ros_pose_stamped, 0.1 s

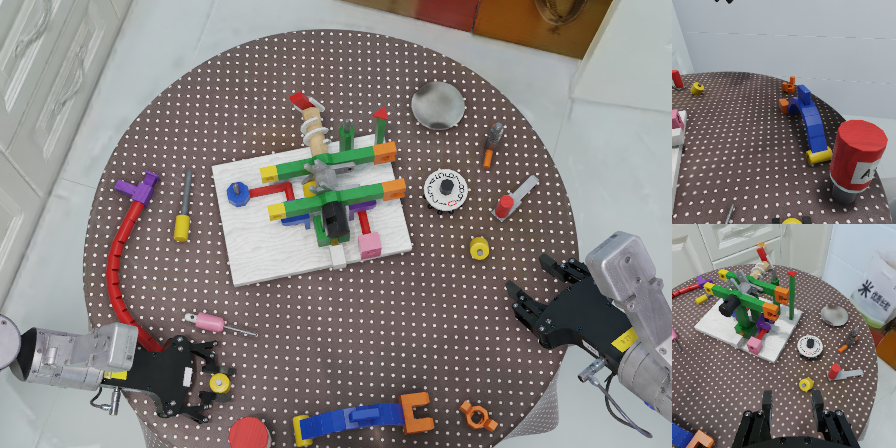R 375 -188 187, 63 56 -54, 66 -75 0, 37. L 282 137 16, -2 -89 -46, -100 2 0, 22. Camera 123 -6 1075, 32 2 -95, 6 -100 0
right_pose: {position: {x: 0.3749, y: -0.1880, z: 0.1867}, orientation: {x: -0.823, y: -0.310, z: -0.446, w: 0.170}}
right_gripper: {position: 0.0372}
left_pose: {position: {x: 0.2816, y: 0.1369, z: 0.0165}, orientation: {x: 0.598, y: -0.611, z: 0.362, w: 0.371}}
left_gripper: {position: 0.0215}

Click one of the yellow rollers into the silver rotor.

right_gripper: {position: 0.0380}
left_pose: {position: {x: 0.2822, y: 0.1368, z: 0.0268}, orientation: {x: 0.598, y: -0.611, z: 0.361, w: 0.371}}
left_gripper: {position: 0.0000}
